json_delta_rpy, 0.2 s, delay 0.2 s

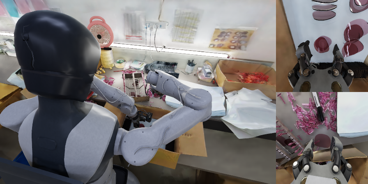R 509 -283 214, 36 -10 -93, -22 -98 2, 55. L 307 -191 54, -1 -38 -93, -100 3 -1, 73. Camera -181 -279 935, 68 15 -71, 22 -98 0

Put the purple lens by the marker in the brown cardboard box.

{"right": {"rotation": {"roll": 0.0, "pitch": 0.2, "yaw": -0.1}, "grip": 0.12}, "left": {"position": {"x": -0.7, "y": -0.9, "z": 24.2}}}
